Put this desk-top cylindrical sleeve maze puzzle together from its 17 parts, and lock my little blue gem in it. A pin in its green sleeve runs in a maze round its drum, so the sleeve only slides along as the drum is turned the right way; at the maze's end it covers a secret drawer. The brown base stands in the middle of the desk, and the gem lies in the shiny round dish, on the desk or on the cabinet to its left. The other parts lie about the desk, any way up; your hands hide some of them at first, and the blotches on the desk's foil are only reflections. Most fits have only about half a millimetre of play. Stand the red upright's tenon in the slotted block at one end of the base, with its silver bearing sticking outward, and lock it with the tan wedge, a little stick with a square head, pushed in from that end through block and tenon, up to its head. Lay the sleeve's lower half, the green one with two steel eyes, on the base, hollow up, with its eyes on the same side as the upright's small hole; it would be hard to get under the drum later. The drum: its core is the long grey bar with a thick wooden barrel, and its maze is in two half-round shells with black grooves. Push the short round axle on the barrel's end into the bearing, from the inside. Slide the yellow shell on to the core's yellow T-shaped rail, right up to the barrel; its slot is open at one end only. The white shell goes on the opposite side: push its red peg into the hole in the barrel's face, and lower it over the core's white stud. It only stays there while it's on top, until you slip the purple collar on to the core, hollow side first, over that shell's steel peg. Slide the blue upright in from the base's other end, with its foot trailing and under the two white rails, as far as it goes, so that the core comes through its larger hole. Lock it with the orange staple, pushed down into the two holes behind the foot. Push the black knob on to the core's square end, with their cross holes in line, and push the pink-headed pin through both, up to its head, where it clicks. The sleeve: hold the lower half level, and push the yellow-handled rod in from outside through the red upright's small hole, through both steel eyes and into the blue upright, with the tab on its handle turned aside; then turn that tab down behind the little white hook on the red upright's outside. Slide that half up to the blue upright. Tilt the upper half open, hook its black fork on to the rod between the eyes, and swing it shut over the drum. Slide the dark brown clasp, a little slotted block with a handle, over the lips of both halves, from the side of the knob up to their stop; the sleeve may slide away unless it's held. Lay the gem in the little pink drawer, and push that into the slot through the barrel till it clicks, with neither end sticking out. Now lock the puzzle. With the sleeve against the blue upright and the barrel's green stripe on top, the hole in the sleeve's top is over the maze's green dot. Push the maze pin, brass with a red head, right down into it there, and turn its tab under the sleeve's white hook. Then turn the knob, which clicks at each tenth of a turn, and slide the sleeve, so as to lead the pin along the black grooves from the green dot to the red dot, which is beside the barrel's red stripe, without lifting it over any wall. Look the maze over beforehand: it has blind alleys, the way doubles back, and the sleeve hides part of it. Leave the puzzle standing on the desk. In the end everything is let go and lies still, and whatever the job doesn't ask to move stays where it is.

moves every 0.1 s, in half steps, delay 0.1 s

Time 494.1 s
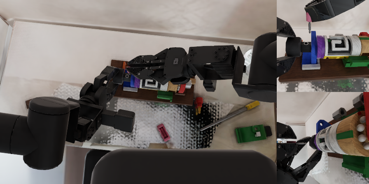C578 R492680303415551510486496401010e587576282 L481700306533568566492571430044e393617259

R494518506506496500491e520532496
R493512507
R494510506
R496510506
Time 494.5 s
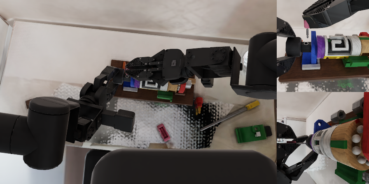C578 R491684303414551509488498401010e588580281 L481700306533568566492571430044e393617259

R492510503502498500491
R492510503
R494504504e508514497
R496498504e512510495
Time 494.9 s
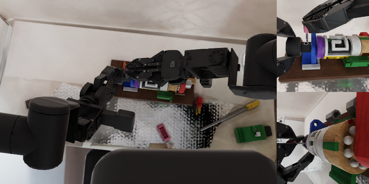C578 R491686303415551509489499401010e587582282 L481700306533568566492571430044e393617259

R496494506
R496496504
R498498502
R498498502
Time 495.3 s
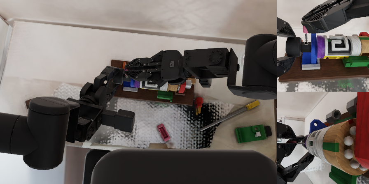C578 R490686303414551509489499401010e589583281 L481700306533568566492571430044e393617259

R498496504
R498496504
R498496504
R498496504
R498496504
R498498504
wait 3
R502502500502500500491
R502504498504500500491
R502508498
R502510498
R502512500
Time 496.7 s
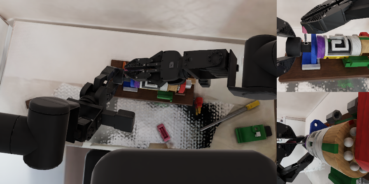C578 R490686303414551510489501401010e589584281 L481700306533568566492571430044e393617259

R500514500
R500512498
R498512498
R498514498
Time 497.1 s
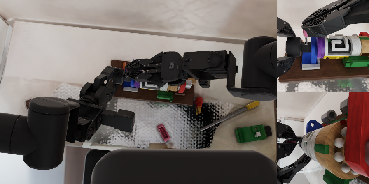C578 R491688304414550510489501401010e588586281 L481700306533568566492571430044e393617259

R500514498e508514497
R500512500e508516495
R500512500
R500512500
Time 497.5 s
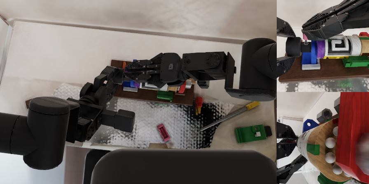C578 R490691303414551510489501401010e589588281 L481700306533568566492571430044e393617259

R500506500
hold
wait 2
R500502500500500498516
R500502500500500498516
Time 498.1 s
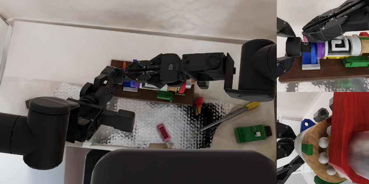C578 R490692303414551510489501401011e589589281 L481700306533568566492571430044e393617259

R500500500500500500514
R500498498500500500506
hold
hold
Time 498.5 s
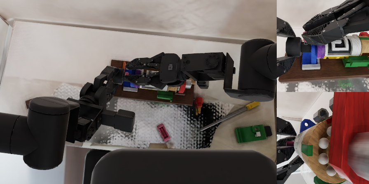C578 R490692304415551510489501401025e589589281 L481700306533568566492571430044e393617259

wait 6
R500492500
R500482500
R500470502
R502462504
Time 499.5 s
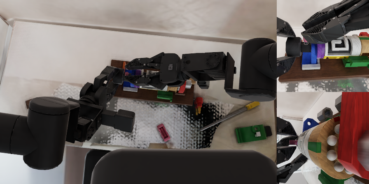C578 R490689303415551510489501401025e589586281 L481700306533568566492571430044e393617259

R496474504
R490490505
R488500501
R490498501500500502475
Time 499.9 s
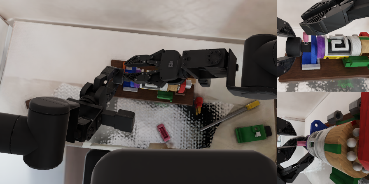C578 R489686304415551510489501401025e590583281 L481700306533568566492571430044e393617259

R496500502500500500475
R498500502500500500484
hold
hold
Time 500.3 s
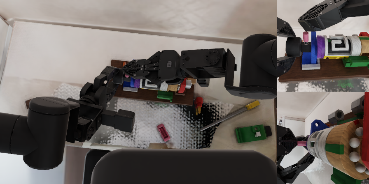C578 R489686304415551510489501401000e589584281 L481700306533568566492571430044e393617259

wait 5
R498506500
R500512500
R500514498
R500514496
R500516496
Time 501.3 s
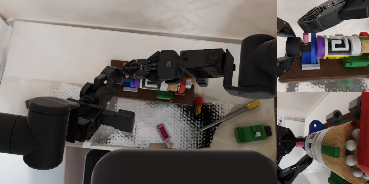C578 R489687304415551510489501401000e589585281 L481700306533568566492571430044e393617259

R500518498
R502514498
R502508498
R504506498
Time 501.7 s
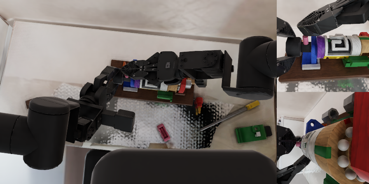C578 R488689304414551510489501401000e589586281 L481700306533568566492571430044e393617259

R504506498
R504506498
R504506498
R504506498
R502506498
R502506498
R525472494
R545438492
R534446501
R510474505
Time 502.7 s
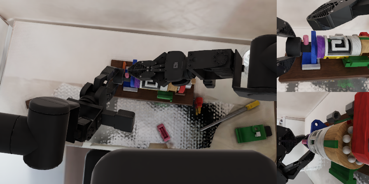C578 R494684303415552510489500401000e592582280 L481700306533568566492571430044e393617259

R500494498
R500496500
R500494502
R500494502
R500496502
R498496500
R498496500
R498496500
R498496500
R498496500
R500496500
R500496502
R500496502
hold
L498502500
L496502502
L484502503
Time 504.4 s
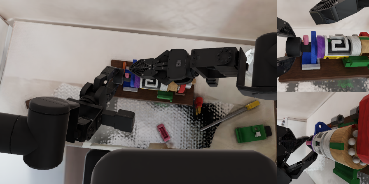C578 R494682303415551510489501401000e593579279 L481700306533568566492571430044e392617258

L472502504
L461502505
L461502505
L470502504
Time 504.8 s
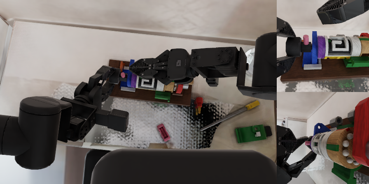C578 R494682303415551510489501401000e593579279 L478700306534568565493571430044e389614256

L476502504
L476502504
L473502506
L473502506
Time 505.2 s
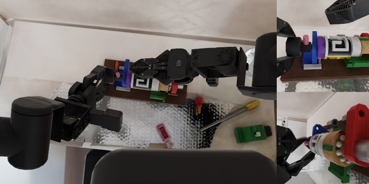C578 R494682303415551510489501401000e593579279 L475700306534568565493571430044e387612254

L486502505
L498502502
hold
hold
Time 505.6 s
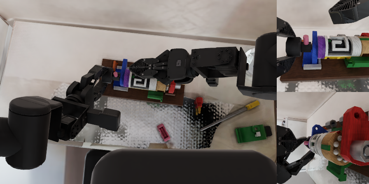C578 R494682303415551510489501401000e593579279 L473700306533568566492571430044e386611254

hold
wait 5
L502500500
L506500500
L504500500
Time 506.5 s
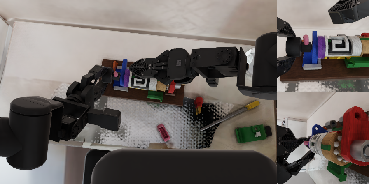C578 R494682303415551510489501401000e593579279 L473700307533568566492571430044e387611254

hold
hold
hold
L502500500500500498522
L502500500500500498522
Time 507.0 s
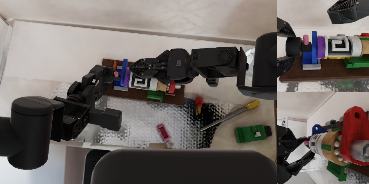C578 R494682303415551510489501401000e593579279 L474700307533568566492571430044e387612255

L500500500500500500519
L498500500500500500509
hold
hold
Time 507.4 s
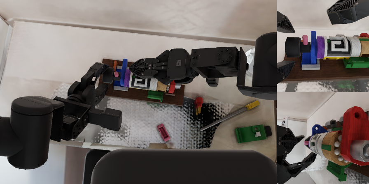C578 R494682303415551510489501401000e593579279 L474700307534568566493571430064e386610253

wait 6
L497472466498506500500
L491444433496512498500
L518458429492516495500
L545486443488518495500
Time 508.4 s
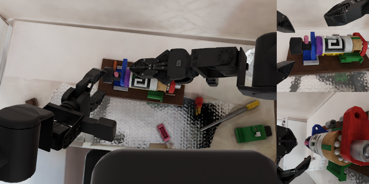C578 R494682303415551510489501401000e593579279 L474694299538568562489570430064e383607250

L558496448489520493500
L537496469494514496500
L537498469492514497500
L549496460490516495500
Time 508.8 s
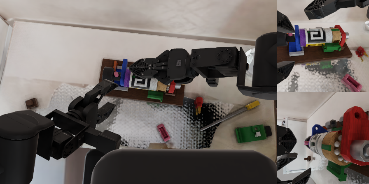C578 R494682303415551510489501401000e593579279 L482693290546571553483566426064e383606251

L562492451491520493500
L537496469494512496500
L537496469492512495500
L549498460490518495500
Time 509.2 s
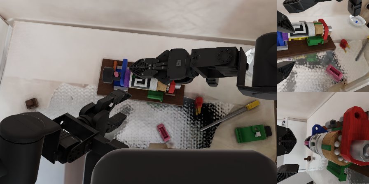C578 R494682303415551510489501401000e593579279 L491693282554572543477562425064e385607254

L560496451489522493500
L536498471494512496500
L532498472494512496500
L546500458490516495500e523506534
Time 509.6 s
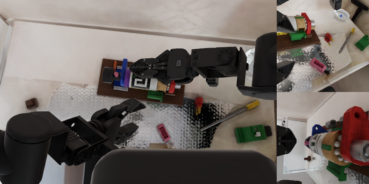C578 R494682303415551510489501401000e593579279 L500692274561573532471558424064e388609258

L556498450488520495500e533510543
L536496473494514496500
L531498468496516498500
L536500453494522500500
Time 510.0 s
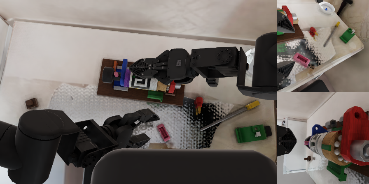C578 R494682303415551510489501401000e593579279 L509692266566572520463555425064e393610264

L542498447494524498500
L533498444496526500500
L525500436498532504500
L516500455498524502500
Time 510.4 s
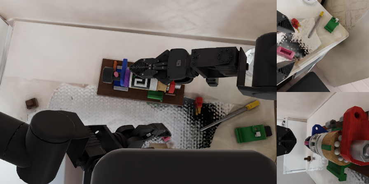C578 R494682303415551510489501401000e593579279 L516692255568573505450552430064e398611269

L512500453500524502500
L506502470502516502500
L505498484500506500500
hold
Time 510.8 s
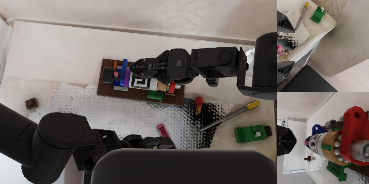C578 R494682303415551510489501401000e593579279 L518692247568574496440551438064e402611274

hold
L500496494506514504500
L500496494506514504500
L502496500504506502500
hold
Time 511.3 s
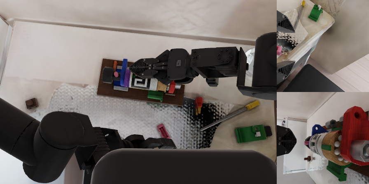C578 R494682303415551510489501401000e593579279 L518691247566575494436551443064e404609276

hold
hold
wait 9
L492500527
L481500557
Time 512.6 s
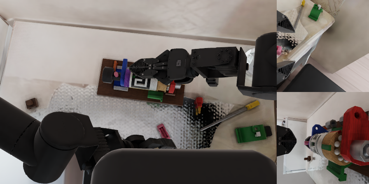C578 R494682303415551510489501401000e593579279 L518691247565575493435551443064e403609276

L475502582
L485502557
L488502555511508509500
L487502561517518519500
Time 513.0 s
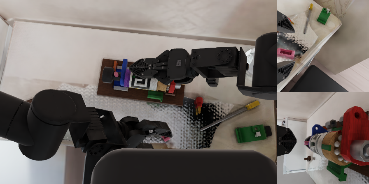C578 R494682303415551510489501401000e593579279 L514691257564576493434550444064e400602275

L493500568524520522500
L500498552524520522500
L501500540522520522500
L501500540522520522500
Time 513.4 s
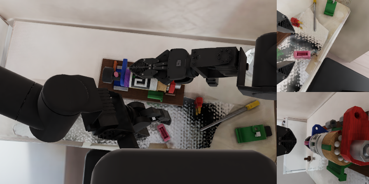C578 R494682303415551510489501401000e593579279 L512692269548588497418544464064e409595284

L499502540522520524500e569458544
L499502538522522524500e573456542
L499502538522522524500
L499502540522520524500
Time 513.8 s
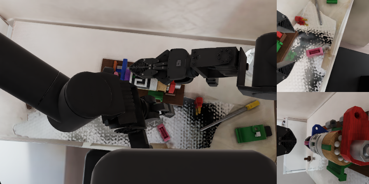C578 R494682303415551510489501401000e593579279 L512692276532595505407533483064e422587292

L499502540522520524500
L499502540522520524500
L499502536520520522500
L499500532517516517500
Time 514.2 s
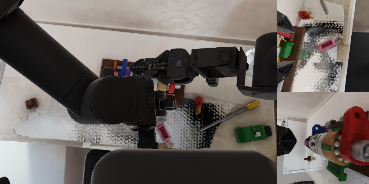C578 R494682303415551510489501401000e593579279 L512693282519597514402519499064e434582296

L500500526513512515500
L501502516507508509500
L501502514507508507500e506508500
L497502516509508509500e506512500
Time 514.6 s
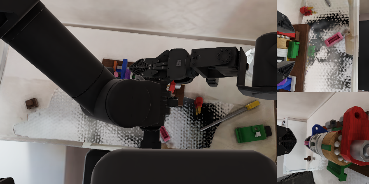C578 R494682303415551510489501401000e593579279 L511693287510597522401509509064e443578297

L501502514509508509500
L503502514509510509500
L501502514507508509500
L499500510504504504500e496514500
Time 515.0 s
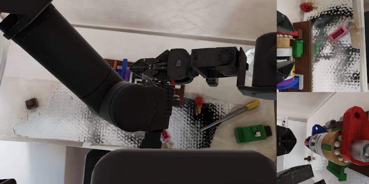C578 R494682303415551510489501401000e593579279 L511693289506596526401503514064e445579297

L500500504e486516501
hold
hold
hold
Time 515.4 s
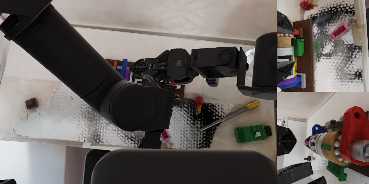C578 R494682303415551510489501401000e594579279 L511693289505596527401501516064e445580297

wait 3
R516494523
R532486549496502498500
R543482570498506496500
R527490544
R533494519491508487533
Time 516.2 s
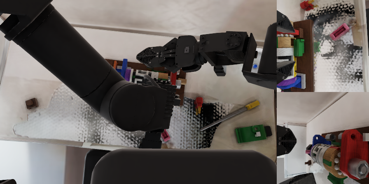C578 R500679311415552510488499401000e595576278 L511693289505596527401501516064e445580297

R546494502480514476533
R552486500478516474527
R550486496478514474510
R551488494478514472500
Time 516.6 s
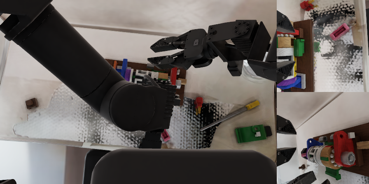C578 R509678312425566510477488404031e595566276 L511693289505596527401501516064e445580297

R549488494478514472500
R547488492478514472500
R549490492478514472500
R549490492478514474500
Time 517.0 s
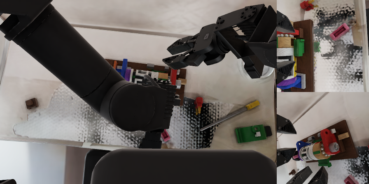C578 R519677310441580504462477410032e591554274 L511693289505596527401501516064e445580297

R551490494480516472500
R550490498480516472500
R548488498478516472500e472480500
R546490498480518474500e480490502
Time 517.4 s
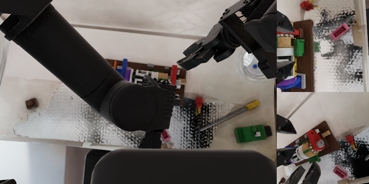C578 R530675307457590496447471420032e585546273 L511693289505596527401501516064e445580297

R536488499482522478500
R532490497484526479500
R530490496486528479500
R525490494487530483500e506502500
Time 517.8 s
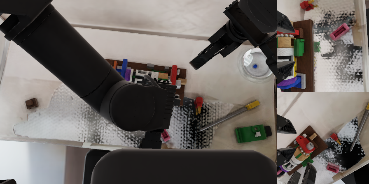C578 R537673305470595489429470436032e580544273 L511693289505596527401501516064e445580297

R519490493491534485500e520506498
R507490491491536491500
R509490489491534489500
R517490493493534487500
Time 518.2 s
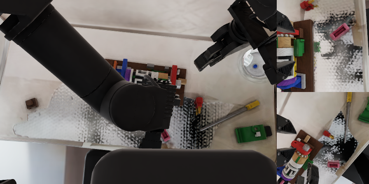C578 R540671303477596488413474458032e581544273 L511693289505596527401501516064e445580297

R515490493493534487500e517496493
R515492489491536485500e523500492
R509490489491536489500
R511490487491534489500
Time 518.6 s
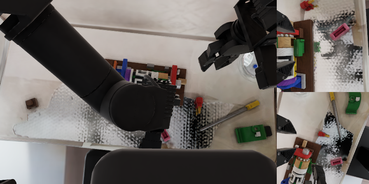C578 R542668301482598487403481484032e583543271 L511693289505596527401501516064e445580297

R515490489493534487500
R515492489493534487500e523494488
R515492489493536487500e533500487
R507490487491536491500
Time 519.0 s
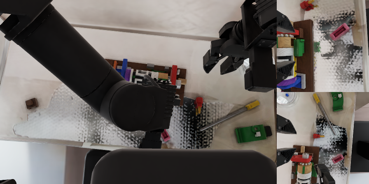C578 R545667299488598486401489510032e584540269 L511693289505596527401501516064e445580297

R509490485491534489500
R515490489493536485500
R515490487491536485500e521494486
R515490487491534487500e531500484
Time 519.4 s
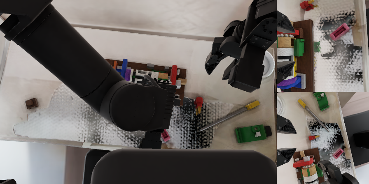C578 R546664297492598483407499537032e585538267 L511693289505596527401501516064e445580297

R503490488493536491500
R507492487493534489500
R517496487493534487500e509490487
R530510482499534484500e515494487
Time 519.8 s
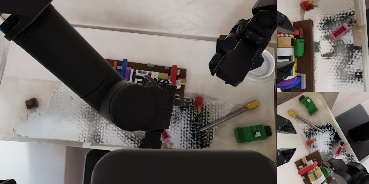C578 R548663295494598479420508560032e588536264 L511693289505596527401501516064e445580297

R532522480503534484500
R538538477509524487500
R548550480513516485500
R550554474513512485500e516514505
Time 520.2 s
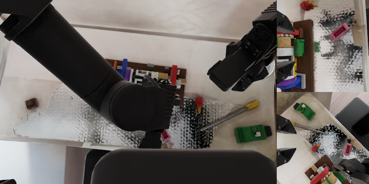C578 R555669292500599485436512576032e589535262 L511693289505596527401501516064e445580297

R532532482507506491500e526518502
R524536480504506494500
R535546487513510491500
R546558474513512487500
